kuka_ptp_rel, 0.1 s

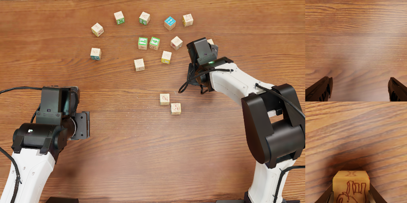R joints 18 117 72 -25 12 27, 431 -145 20, 39 -8 -92, -19 -98 1, 30. L joints -6 63 45 -49 -3 -6, 249 233 140, 40 0 -92, 1 -100 0, 55. Camera 29 28 909, 33 -1 -94, -2 -100 0

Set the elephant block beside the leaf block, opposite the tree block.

R: PTP_REL {A1 0.05, A2 -1.27, A3 1.14, A4 -0.72, A5 0.06, A6 -0.01}
R: GRIP(17.6)
L: GRIP(56.1)
